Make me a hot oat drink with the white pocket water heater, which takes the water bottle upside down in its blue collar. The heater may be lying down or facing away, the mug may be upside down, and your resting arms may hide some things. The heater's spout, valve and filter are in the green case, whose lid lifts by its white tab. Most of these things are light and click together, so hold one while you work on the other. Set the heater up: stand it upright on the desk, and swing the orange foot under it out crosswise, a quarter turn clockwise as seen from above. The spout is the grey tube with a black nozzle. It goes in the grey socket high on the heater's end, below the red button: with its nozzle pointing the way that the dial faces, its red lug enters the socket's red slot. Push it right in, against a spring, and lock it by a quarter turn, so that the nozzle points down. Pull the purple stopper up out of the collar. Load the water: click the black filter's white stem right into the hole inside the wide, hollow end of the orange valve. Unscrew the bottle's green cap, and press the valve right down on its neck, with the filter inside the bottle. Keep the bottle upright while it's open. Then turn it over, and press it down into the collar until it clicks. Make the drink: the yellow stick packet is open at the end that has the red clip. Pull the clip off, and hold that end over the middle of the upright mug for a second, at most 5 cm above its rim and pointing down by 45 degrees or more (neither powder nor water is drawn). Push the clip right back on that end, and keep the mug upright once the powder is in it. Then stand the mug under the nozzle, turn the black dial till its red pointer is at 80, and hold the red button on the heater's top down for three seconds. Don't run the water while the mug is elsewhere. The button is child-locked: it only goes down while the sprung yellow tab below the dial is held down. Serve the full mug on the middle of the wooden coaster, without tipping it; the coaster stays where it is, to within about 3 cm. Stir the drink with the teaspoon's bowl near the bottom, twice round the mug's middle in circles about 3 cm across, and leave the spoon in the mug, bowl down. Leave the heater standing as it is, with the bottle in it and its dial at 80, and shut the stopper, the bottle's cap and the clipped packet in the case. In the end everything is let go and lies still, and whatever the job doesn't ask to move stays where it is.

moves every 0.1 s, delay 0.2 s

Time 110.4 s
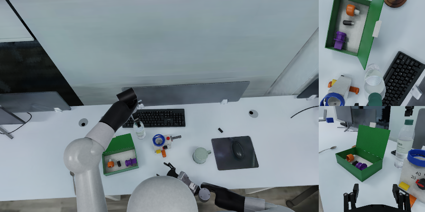C560 R493785310417514554554500584068e617743251 L460756371501600500452500588068e432678299

hold
hold
hold
hold
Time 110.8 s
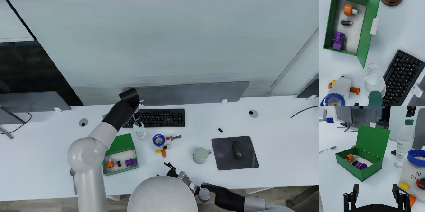C560 R493785310417514554554500584068e617743251 L461756371500600500453500588068e433679300

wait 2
L500506500
L500512500
L501513499
L501507499
L501506499
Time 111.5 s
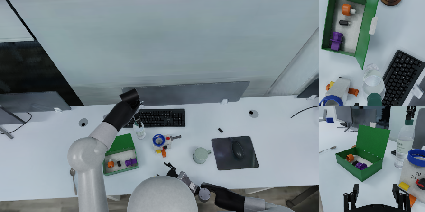C560 R493785310417514554554500584068e617743251 L461760372500600500453500588068e433680301

L501507500
L501508499
L501507500e494508502
L501507500e493508502
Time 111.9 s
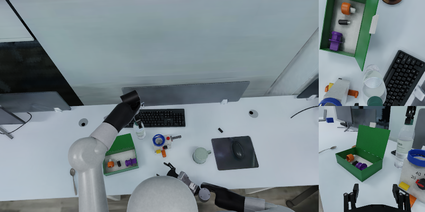C560 R493785310417514554554500584068e617743251 L461762372500600500453500588068e433682301

L502506499
L500502500500499500460
L500500500501499500460
L500500500501500500460
